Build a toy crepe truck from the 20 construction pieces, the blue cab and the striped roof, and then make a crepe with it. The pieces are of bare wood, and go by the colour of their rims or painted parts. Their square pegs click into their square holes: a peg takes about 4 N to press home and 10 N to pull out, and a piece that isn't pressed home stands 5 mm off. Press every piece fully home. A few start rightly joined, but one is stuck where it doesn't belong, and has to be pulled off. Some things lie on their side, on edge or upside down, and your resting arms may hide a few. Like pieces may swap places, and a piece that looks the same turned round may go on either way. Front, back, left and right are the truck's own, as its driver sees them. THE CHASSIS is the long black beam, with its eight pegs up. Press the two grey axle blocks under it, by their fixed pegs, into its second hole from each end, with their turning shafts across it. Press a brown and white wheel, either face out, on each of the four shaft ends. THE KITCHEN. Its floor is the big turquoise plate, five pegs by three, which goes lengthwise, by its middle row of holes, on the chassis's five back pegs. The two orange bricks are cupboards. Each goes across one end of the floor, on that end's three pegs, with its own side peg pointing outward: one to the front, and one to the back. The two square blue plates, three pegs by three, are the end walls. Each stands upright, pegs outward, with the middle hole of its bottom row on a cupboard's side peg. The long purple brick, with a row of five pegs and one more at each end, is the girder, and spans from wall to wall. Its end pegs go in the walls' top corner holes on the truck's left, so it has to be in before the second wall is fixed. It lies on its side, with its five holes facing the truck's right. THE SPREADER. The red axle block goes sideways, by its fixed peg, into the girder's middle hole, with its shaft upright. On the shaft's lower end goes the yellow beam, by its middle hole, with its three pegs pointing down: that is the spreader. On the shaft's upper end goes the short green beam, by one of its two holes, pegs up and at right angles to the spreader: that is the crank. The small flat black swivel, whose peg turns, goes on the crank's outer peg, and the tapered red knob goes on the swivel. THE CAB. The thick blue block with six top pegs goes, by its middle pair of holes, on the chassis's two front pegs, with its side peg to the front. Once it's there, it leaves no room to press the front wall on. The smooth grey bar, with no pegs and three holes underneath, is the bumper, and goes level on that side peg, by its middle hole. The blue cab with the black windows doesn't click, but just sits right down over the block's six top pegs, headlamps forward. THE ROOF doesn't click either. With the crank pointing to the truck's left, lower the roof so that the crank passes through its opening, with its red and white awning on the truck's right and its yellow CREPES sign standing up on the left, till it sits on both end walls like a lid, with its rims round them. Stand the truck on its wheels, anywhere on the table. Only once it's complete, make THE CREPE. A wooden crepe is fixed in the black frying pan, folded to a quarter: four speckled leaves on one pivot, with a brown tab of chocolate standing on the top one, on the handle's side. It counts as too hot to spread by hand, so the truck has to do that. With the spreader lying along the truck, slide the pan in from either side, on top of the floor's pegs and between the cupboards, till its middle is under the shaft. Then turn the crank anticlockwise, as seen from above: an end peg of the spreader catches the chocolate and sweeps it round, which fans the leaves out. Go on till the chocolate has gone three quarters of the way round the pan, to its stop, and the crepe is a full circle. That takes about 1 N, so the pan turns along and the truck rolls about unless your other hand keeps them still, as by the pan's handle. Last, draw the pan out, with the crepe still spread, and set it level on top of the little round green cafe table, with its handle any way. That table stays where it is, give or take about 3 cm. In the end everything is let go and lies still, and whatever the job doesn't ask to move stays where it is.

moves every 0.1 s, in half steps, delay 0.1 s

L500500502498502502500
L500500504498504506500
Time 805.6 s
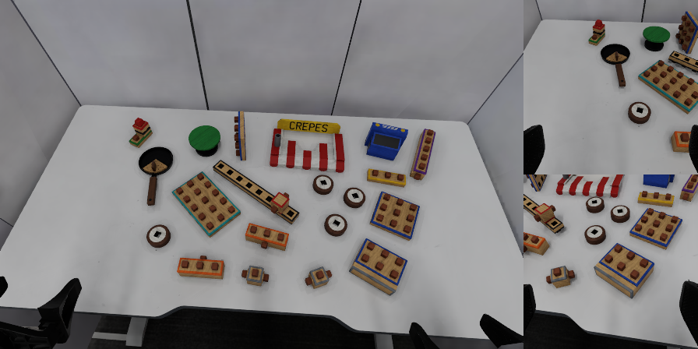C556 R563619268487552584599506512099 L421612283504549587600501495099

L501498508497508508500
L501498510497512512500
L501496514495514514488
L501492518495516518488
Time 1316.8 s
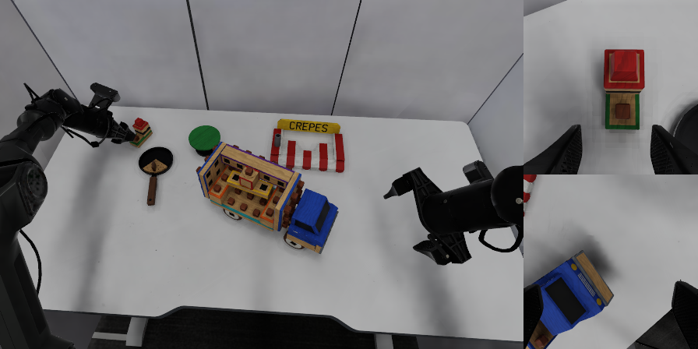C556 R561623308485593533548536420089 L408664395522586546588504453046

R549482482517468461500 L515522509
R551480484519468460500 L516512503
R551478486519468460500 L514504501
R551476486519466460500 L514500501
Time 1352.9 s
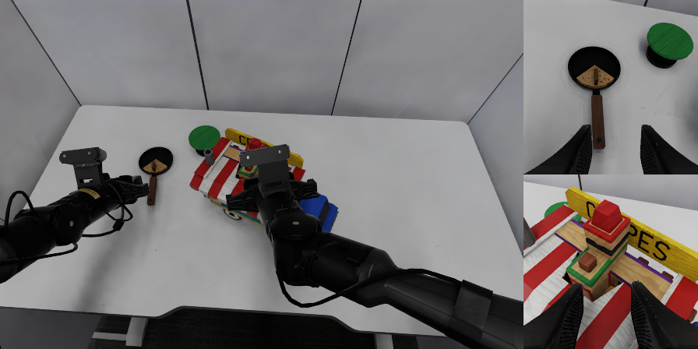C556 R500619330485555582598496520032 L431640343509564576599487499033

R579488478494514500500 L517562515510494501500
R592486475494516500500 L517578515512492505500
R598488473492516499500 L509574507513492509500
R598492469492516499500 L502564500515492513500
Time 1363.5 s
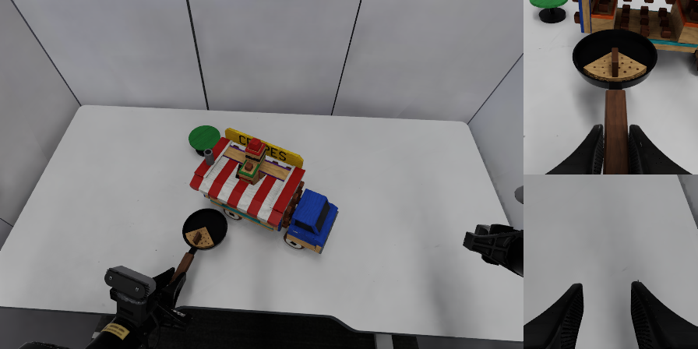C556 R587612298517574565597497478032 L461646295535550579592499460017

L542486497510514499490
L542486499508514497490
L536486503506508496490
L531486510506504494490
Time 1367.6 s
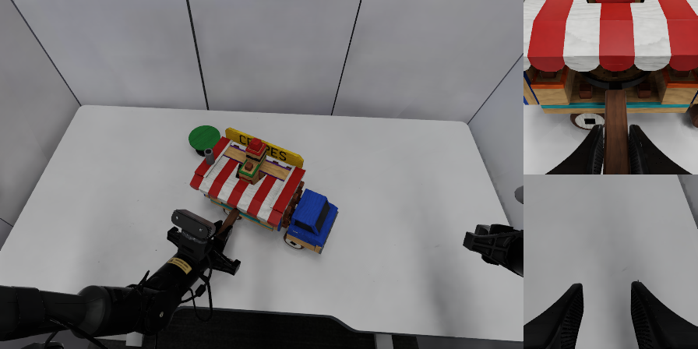C556 R587612298517574565597497478032 L482646319542547578587503451017

L500514498
L500512498
L498512498
L498512498
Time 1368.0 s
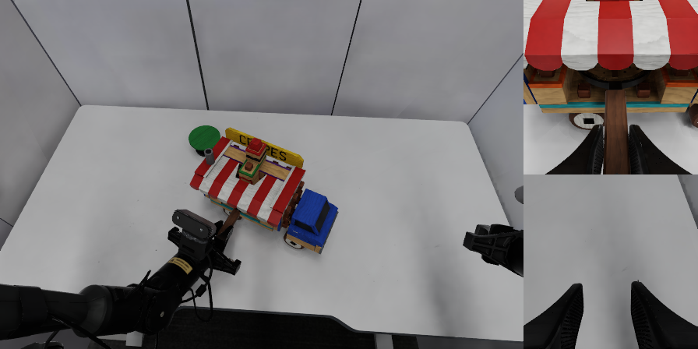C556 R587612298517574565597497478032 L482647319542547578587503451017

L498512498
L500510498
L500508498
L500504498
hold
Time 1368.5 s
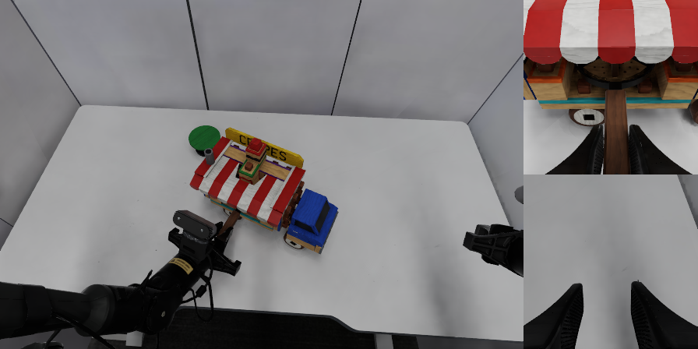C556 R587612298517574565597497478032 L482648319541548577587503451017

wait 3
L500500500500500502490
L500498502
hold
hold
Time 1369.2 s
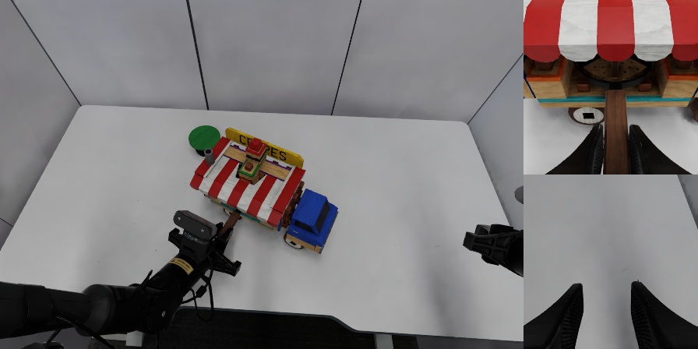C556 R587612298517574565597497478032 L482648319541549577587503451017

hold
hold
R494498504500496500500
R487498511500492500500
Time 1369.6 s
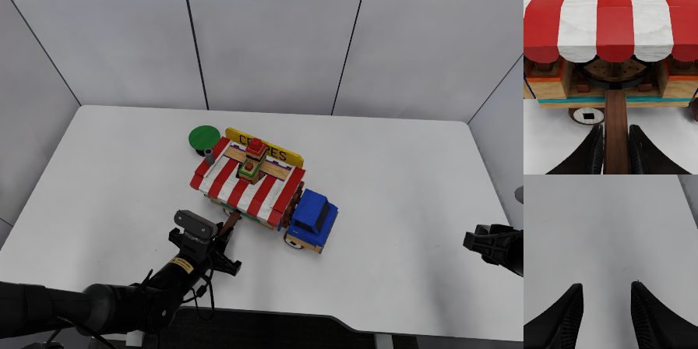C556 R587612298517574565597497478032 L482648319541549577587504451017

R479496518500488500500
R472496522502484500500
R462494529502480500515
R453496536502476500515
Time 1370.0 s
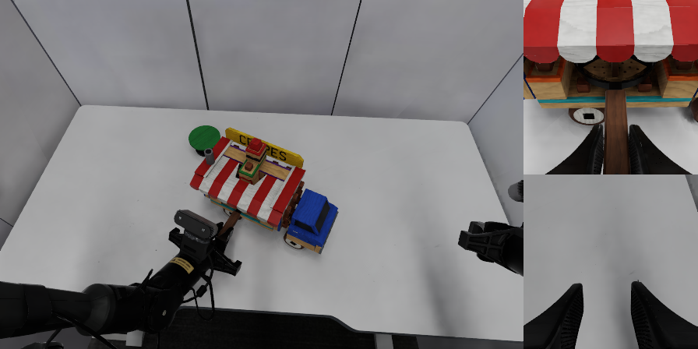C556 R583611300513574566599497484036 L482648319541549577587504451017

R439496543502470500508
R427496548504466502500
R443496538504474500500
R441496539504474500500
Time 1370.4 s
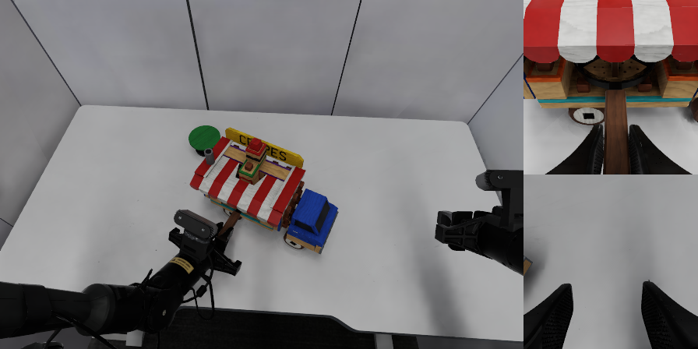C556 R573611305502573568600497500047 L482648319541549577587503451017

R433494541502470500500
R435494543502470500500
R429494545502466500500
R425496548504464502500
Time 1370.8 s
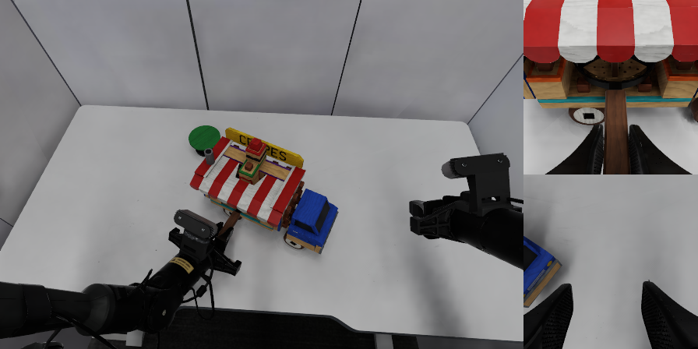C556 R563610311491573567599497516047 L482648319541549577587503451017

R429496543504468502500
R427496544504468502500
R423496546504466500500
R429494543504468500500
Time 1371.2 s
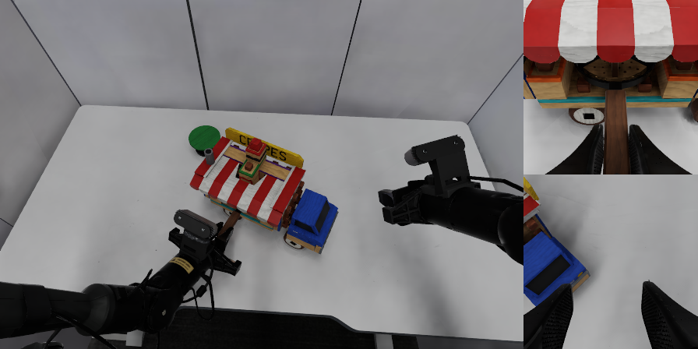C556 R551611317478574564594498534047 L482648319541549577587503451017

R427494546504466500500
R423496548504464500500
R429496543504468500500
R427498544504468502500
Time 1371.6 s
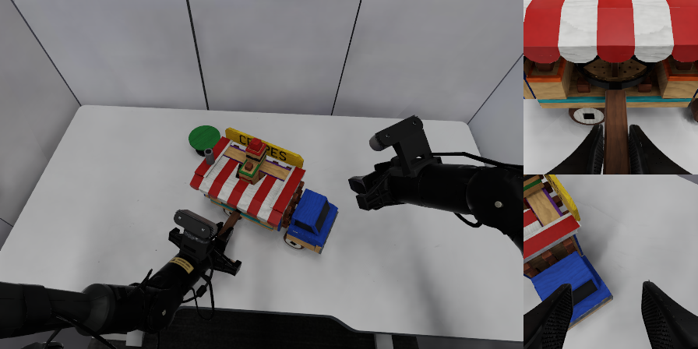C556 R539610324466573559586498552047 L482648319541549577587503451017

R423498544502466502500
R427498542502468502500
R427500540502466500500
R425500538500464500500
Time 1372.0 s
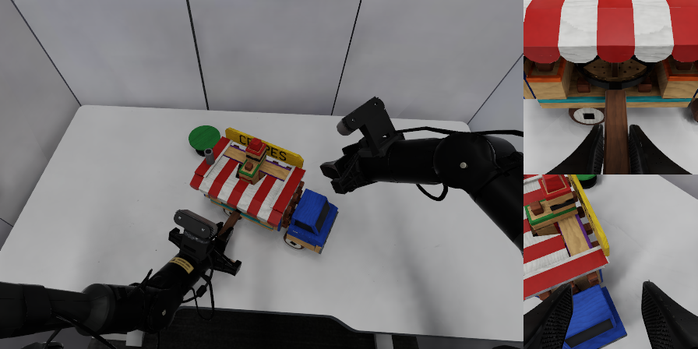C556 R527609331455571554575497566047 L482648319541549577587503451017

R427500538500466500500
R424502536500464500500
R424504534500464500500
R440506525498472500500
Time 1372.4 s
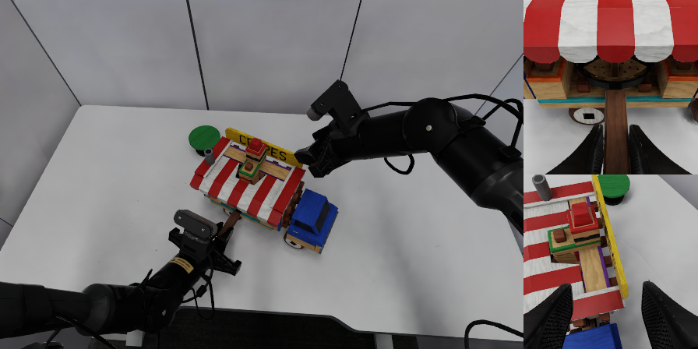C556 R515608337446570546561496579047 L482648319541549577587503451017

R447510520498476500500
R453514518498480500500
R457514515500482500500
R463516511498484500500
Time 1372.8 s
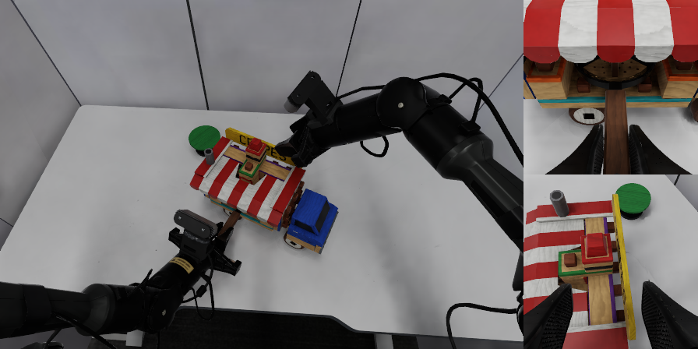C556 R507609341440570539551496586047 L482648319541549577587503451017

R471516508498488500500
R474516506498492500500
R478516506498494500500
R480516503498494500500
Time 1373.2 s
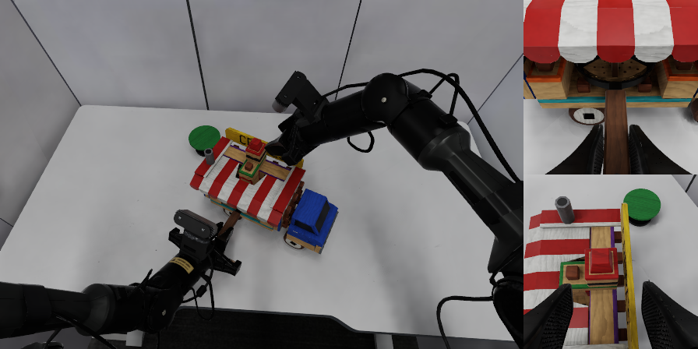C556 R502610343438570535546496589047 L482648319541549577587503451017

R482516505
R482516505
R484512505500496502500
R488508505
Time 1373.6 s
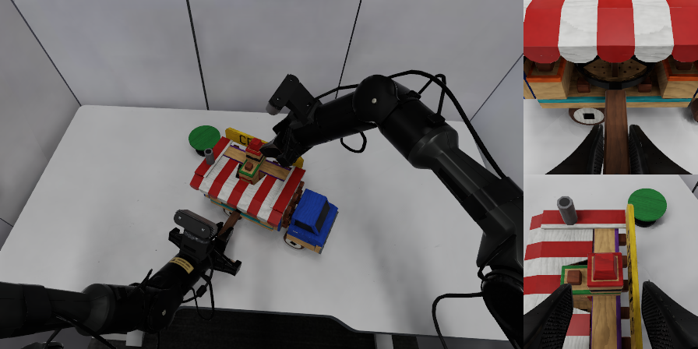C556 R500613343438571533544497590047 L482648319541549577587503451017

R492504505
R494502504
R496502506
R496502504
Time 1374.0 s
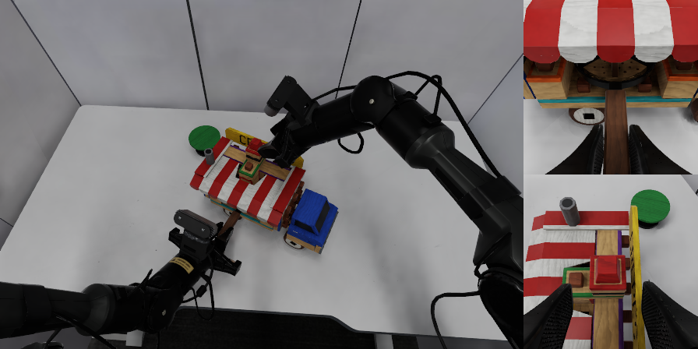C556 R499613343437570533543497590047 L482648319541549577587503451017

R498502504
hold
hold
hold
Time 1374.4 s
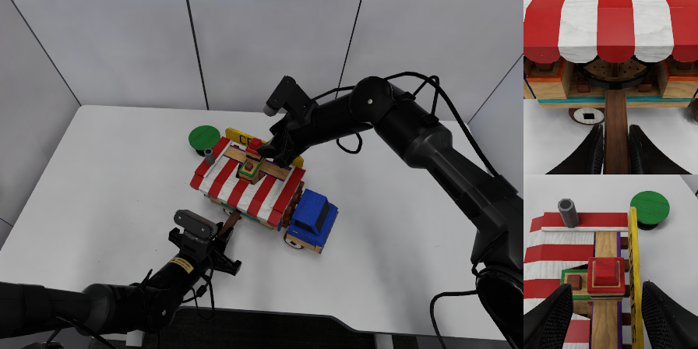C556 R499613344437570533543497590047 L482648319541549577587503451017

hold
R488512505
R481520509
R477526510
R483522507
R484516507
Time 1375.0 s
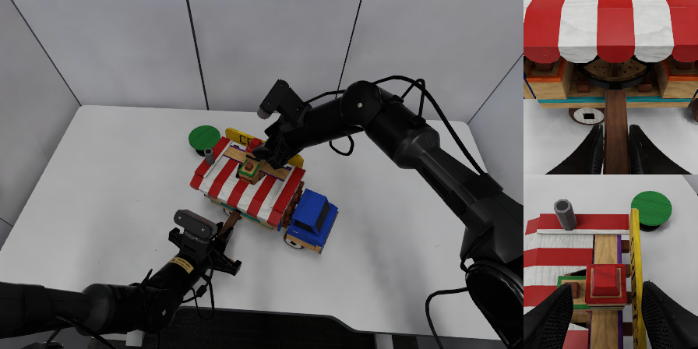C556 R496616345437570533543497590047 L482648319541549577587503451017

R486512507
R486512507
R486512505
R488512505
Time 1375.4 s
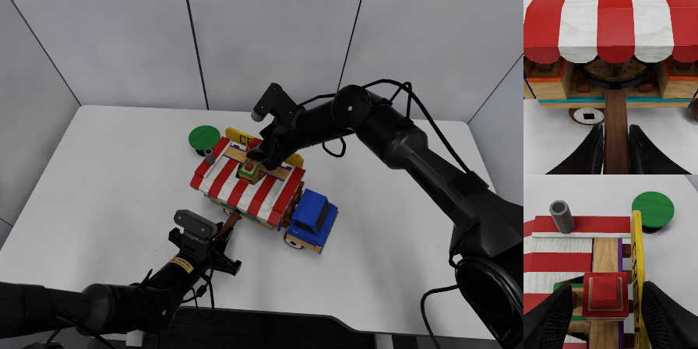C556 R494619346437570533543497590047 L482648319541549577587503451017

R488512505
R492508503500500500460
R496504502498500500460
R498500500498500500467
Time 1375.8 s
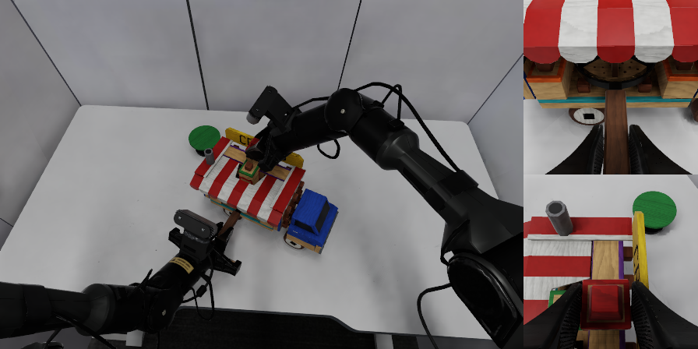C556 R492621347437570533543497590032 L482648319541549577587503451017

R500500500498500500470
R502500498498500500470
R502500498498500500470
hold
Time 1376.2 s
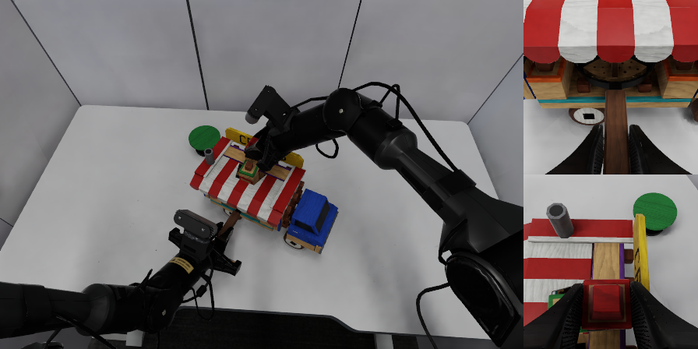C556 R492621347436570533543497590031 L482648319541549577587503451017

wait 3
R496500498
R492500501
R484500501
R476500504
R470500500
R468500498
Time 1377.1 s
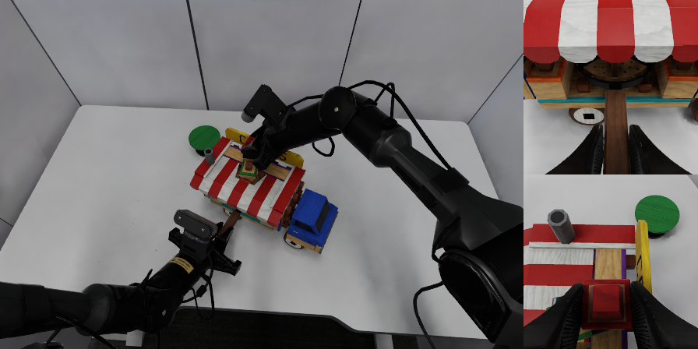C556 R489621348436570532542497591031 L482648319541549577587503451017

R469500492
R469500488
R473500482
R474500480
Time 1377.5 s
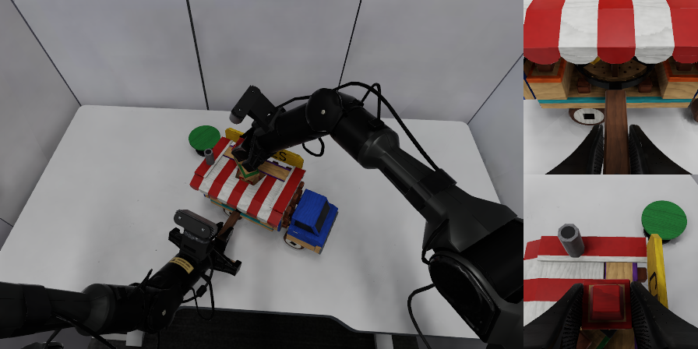C556 R485621347436570532542497591031 L482648319541549577587503451017

R478500476
R484500471
R489500467
R491502465
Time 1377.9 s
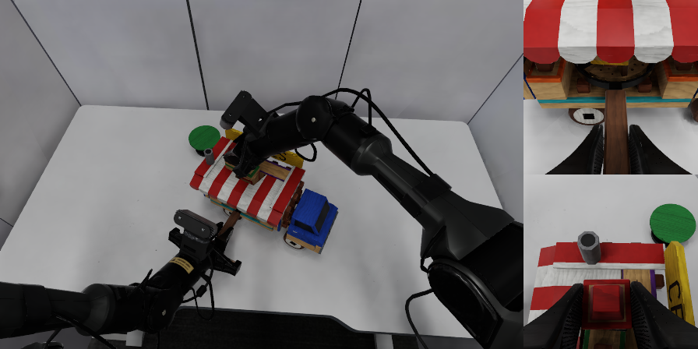C556 R482621343436570532543497590031 L482648319541549577587503451017

R497502462
R503502462
R509502463
R514502467
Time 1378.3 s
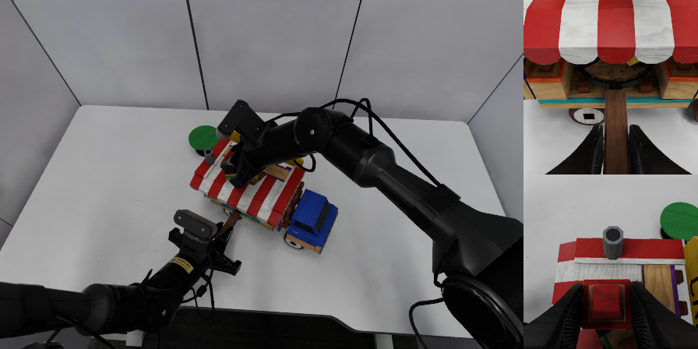C556 R481621338436570532542497591031 L482648319541549577587503451017

R522502472
R526502478
R531502482
R531502482
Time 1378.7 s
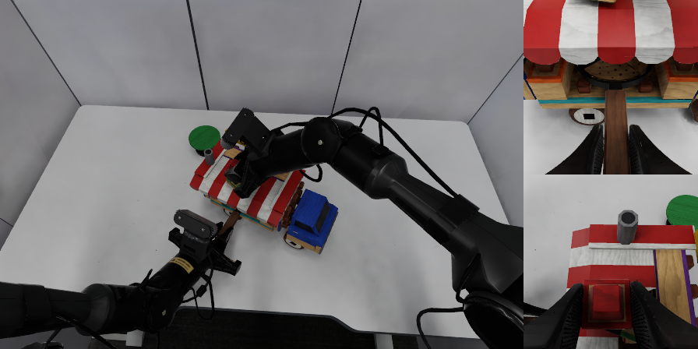C556 R483621334436570532542497591031 L482648319541549577587503451017

R535502487
R537502491
R538502497
R538502503
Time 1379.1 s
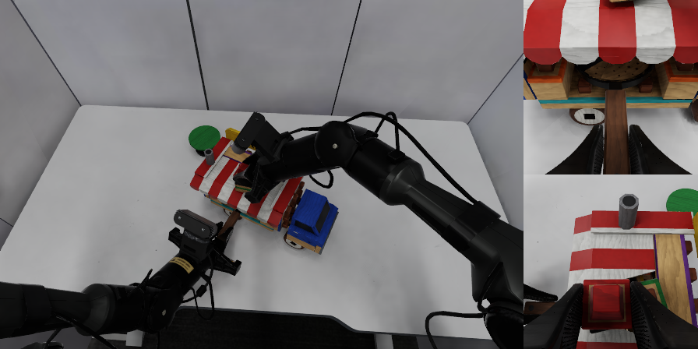C556 R488621332436570532542497591031 L482648319541549577587503451017

R539502509
R539504515
R538504521
R538502529
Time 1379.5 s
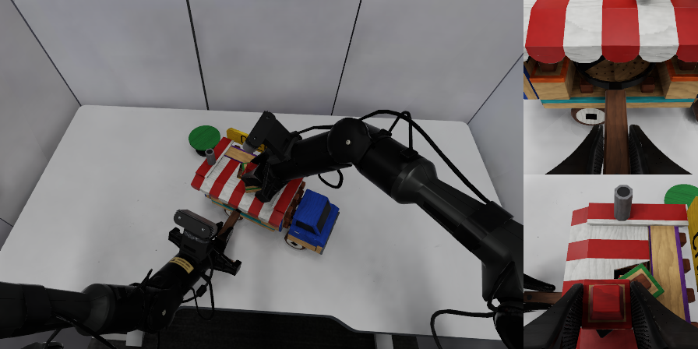C556 R491620332435570530541499591031 L482648319541549577587503451017

R535502535504504498490
R529502540504504498490
R521502545504504498490
R515502545504504498490
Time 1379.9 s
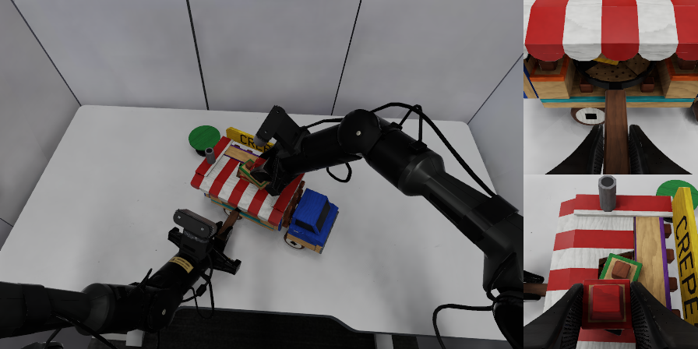C556 R495620335435570530541499591031 L482648320540549577588503452017

R509502545
R505502546504504498490 L502502498
R499502540 L502502498
R491500537 L504502496
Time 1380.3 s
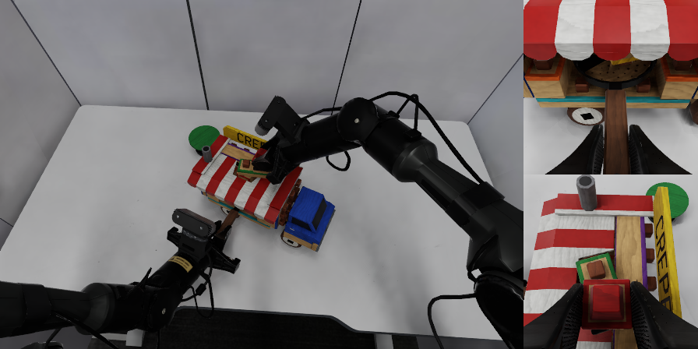C556 R495621341436570531541498591031 L481648320540549578588503453017

R486500529 L504502496
R486500523 L504502498
R485500517 L504502498
R485500513 L504502498
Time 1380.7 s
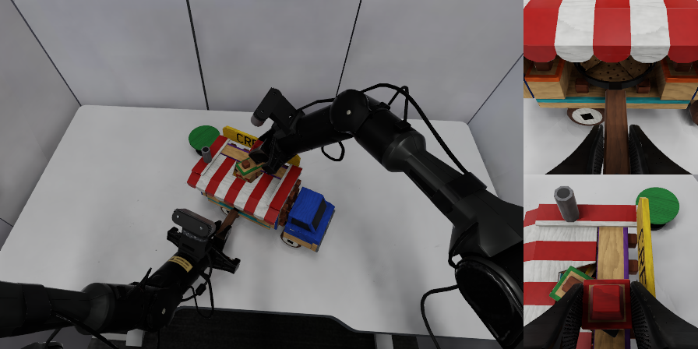C556 R494621346436570532543498590031 L481648320540549578588503453017

R491500509 L502502498
R492500505
R500500500
R506500498
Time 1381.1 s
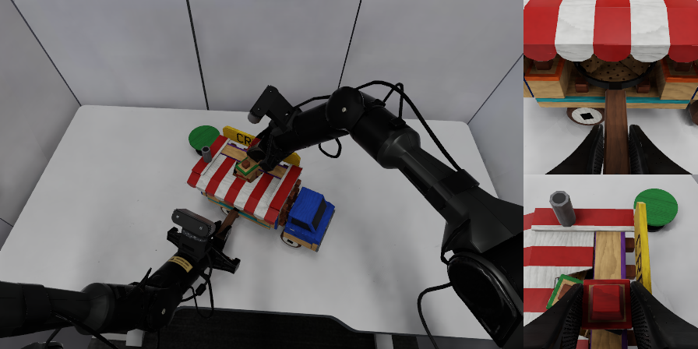C556 R493621347437571532543498590031 L481648320540549578588503453017

R510500497
R510500497
R512500493
R513500491
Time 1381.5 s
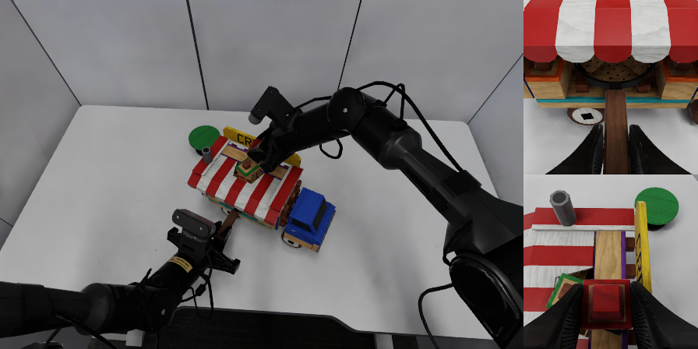C556 R493621346437571532543498590031 L481648320540549577588503452017

R511500491
R508500495
R506500498
R504500498
